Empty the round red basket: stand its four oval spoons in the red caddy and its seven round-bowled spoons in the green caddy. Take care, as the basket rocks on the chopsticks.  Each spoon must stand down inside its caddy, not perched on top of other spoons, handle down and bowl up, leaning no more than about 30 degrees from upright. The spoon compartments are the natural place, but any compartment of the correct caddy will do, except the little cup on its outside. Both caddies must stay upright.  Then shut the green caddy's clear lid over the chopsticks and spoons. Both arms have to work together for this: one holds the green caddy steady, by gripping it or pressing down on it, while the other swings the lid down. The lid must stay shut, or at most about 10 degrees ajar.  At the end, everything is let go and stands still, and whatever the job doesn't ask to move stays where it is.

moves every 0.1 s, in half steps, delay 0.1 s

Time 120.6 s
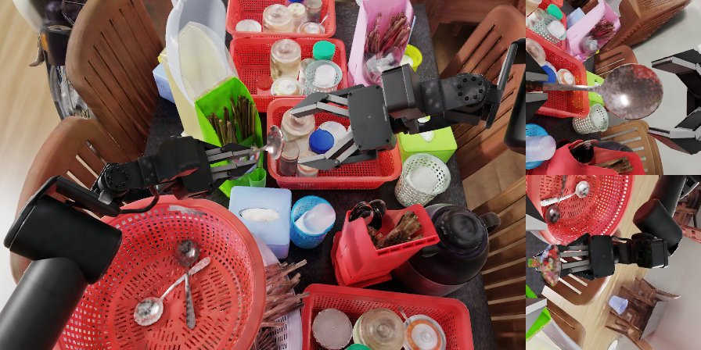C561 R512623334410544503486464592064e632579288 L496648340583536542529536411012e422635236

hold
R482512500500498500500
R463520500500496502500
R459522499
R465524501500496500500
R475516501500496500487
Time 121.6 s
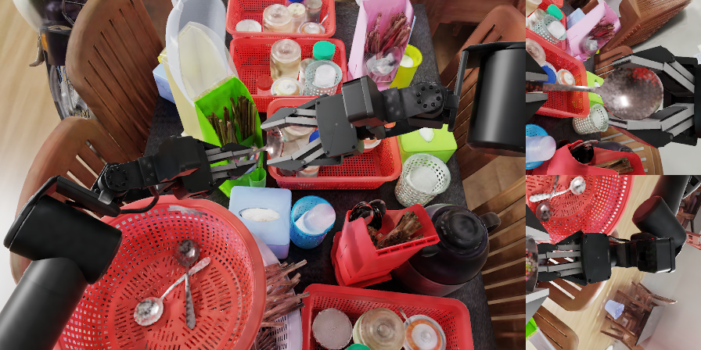C561 R503628334410543500483464592046e625579295 L496648341583536542529536412012e422635236

R500502500500500500489
R500502500500500500489
R500502500500500500489
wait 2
L500498500500500500516
L500498500500500500516
L500500500500502500513
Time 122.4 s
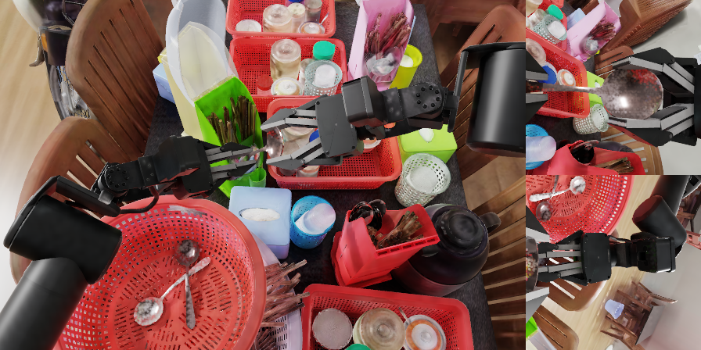C561 R503629334410543500483464592043e625579295 L496648341583536542529536412018e421635236

L500500500
R503490505496508499490 L487492487
R506482510494516499490 L477484473
R499482524488530497490 L470476440500498500500
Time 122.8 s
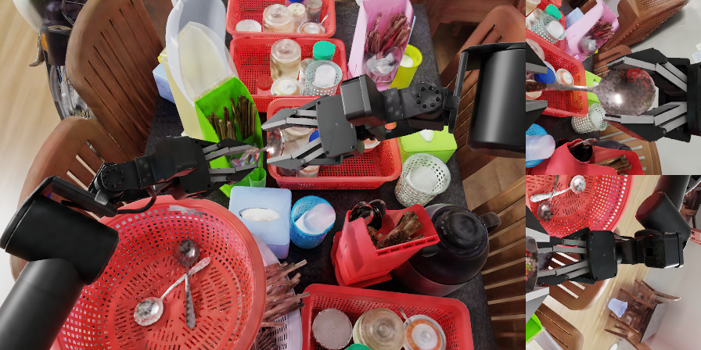C561 R503628335410544503487466593043e625579295 L494646339583536542529536411027e420634234

R492488537482540496490 L474472412
R482502545480546496490 L485478411486482491500
R474512554480550496490 L493488421471464483500
R470524555479550493490 L500496426461462481513
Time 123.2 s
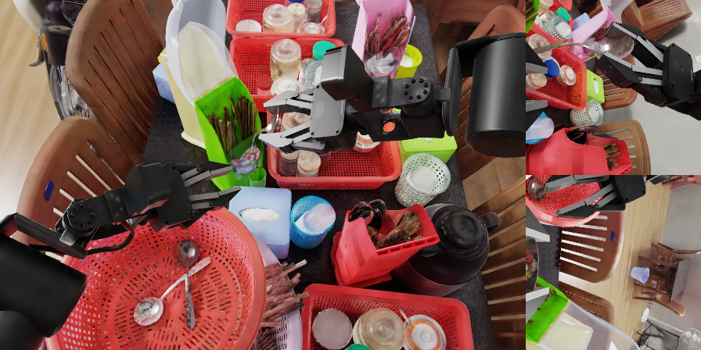C561 R502628344416548526518479596043e623577297 L490641325580535549541528413027e412632221

R468532561477552493490 L500498436459464483513
R466542562477552493490e431522546 L497498446459466483509
R466548562479550493490e425534545 L496498452459468483500e538540484
R468552550480544498490 L496498462461470483500e555554502
